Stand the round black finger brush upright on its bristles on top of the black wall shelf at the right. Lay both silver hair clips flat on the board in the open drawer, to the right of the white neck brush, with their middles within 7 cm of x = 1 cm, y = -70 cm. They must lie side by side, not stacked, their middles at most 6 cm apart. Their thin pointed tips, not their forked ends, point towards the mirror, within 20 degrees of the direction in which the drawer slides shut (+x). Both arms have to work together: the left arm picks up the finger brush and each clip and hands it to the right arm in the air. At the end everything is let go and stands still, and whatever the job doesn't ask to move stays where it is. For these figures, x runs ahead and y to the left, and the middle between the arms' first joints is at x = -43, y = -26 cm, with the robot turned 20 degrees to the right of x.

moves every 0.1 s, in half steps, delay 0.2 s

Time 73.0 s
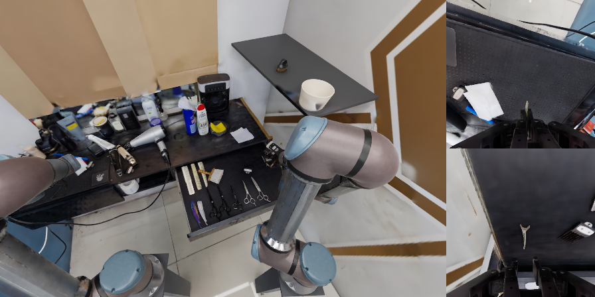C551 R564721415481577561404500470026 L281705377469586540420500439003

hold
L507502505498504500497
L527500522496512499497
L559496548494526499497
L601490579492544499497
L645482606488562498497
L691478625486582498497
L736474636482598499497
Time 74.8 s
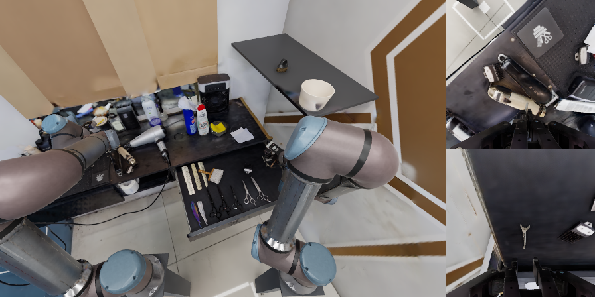C551 R564721415481577561404500470026 L354696411513593536408498539003

L774458482497606493497
L726464481499588496497
L753458461499602494497
L764452440499608492497
L711462446499586492497
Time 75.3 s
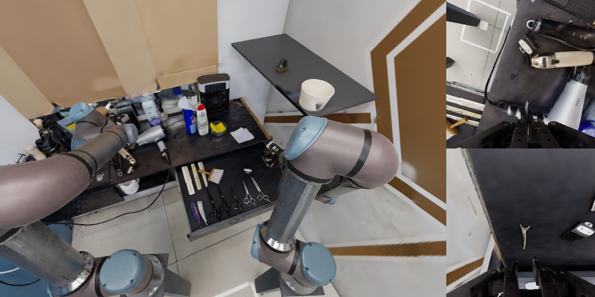C551 R564721415481577561404500470026 L390690411529593523437500577003

L722456425500594490497
L721454409500596488497
L725448392500602484497
L719448380500602484497
L697450379501594482497
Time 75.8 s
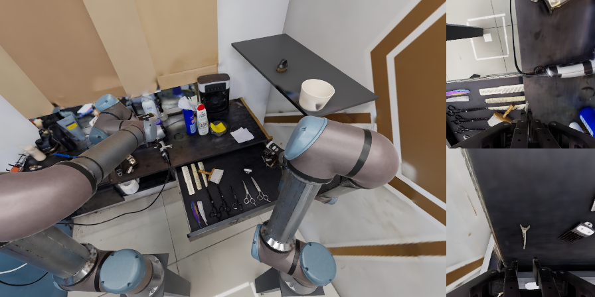C551 R564721415481577561404500470026 L425684402541591506482502598003

L666456386500582484497
L631464403502566486497
L593474425502548490497
L558484450501530494497
L533490471501518496497
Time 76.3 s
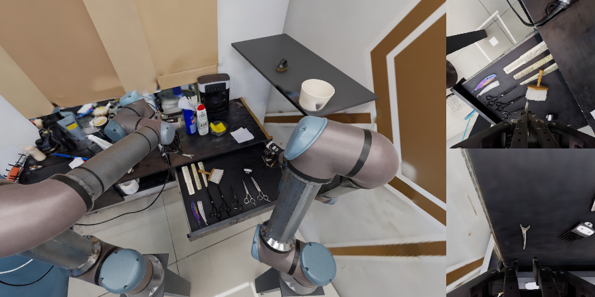C551 R564721415481577561404500470026 L452677386546588486528501596003

L517496484498508498497
L509498491
L505500495
L505500497
hold
